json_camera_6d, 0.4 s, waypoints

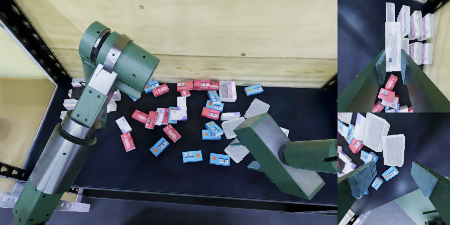R 185 100 484, -12 19 98, 61 79 -8, 62. L -185 -19 524, -31 27 91, -2 -96 27, 20. Camera 547, -3 -47 -88
{"right": {"position": [0.185, 0.100, 0.484], "rotation": [0.783, -0.586, 0.208, 0.610, 0.788, -0.076], "gripper": 0.062}, "left": {"position": [-0.185, -0.019, 0.524], "rotation": [-0.951, -0.066, -0.301, -0.020, -0.961, 0.274], "gripper": 0.020}}

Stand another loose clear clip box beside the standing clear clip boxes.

{"right": {"position": [0.184, 0.096, 0.500], "rotation": [0.772, -0.600, 0.209, 0.635, 0.729, -0.253], "gripper": 0.062}, "left": {"position": [-0.186, -0.014, 0.544], "rotation": [-0.931, -0.107, -0.349, -0.035, -0.925, 0.378], "gripper": 0.000}}
